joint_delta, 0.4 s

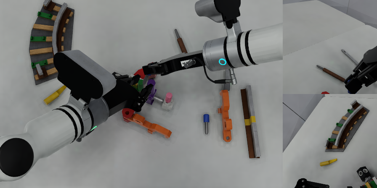R joints 64 77 12 65 -10 33 -50, 399 -8 178, 13 75 -65, 57 -59 -57, 13. L joints -72 -81 11 -112 25 51 47, 364 14 172, 56 -55 -61, -65 -76 8, 28. Camera 110 14 790, 35 0 -93, 0 -100 0

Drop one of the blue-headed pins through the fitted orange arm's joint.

R493517480617441326436487 L511611515461562366450501
